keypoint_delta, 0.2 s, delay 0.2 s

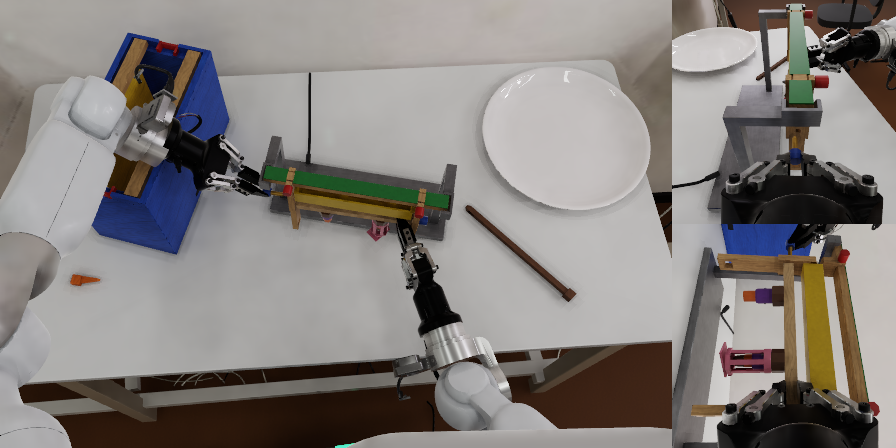R 101 945 428, -31 -7 95, -2 -100 -8, 14. L -116 936 474, 75 65 -14, -18 0 -98, 14. Camera 1081, 0 91 40, 100 0 0

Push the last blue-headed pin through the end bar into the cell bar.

R500500500501486500501514502 L508503494504499516498499490
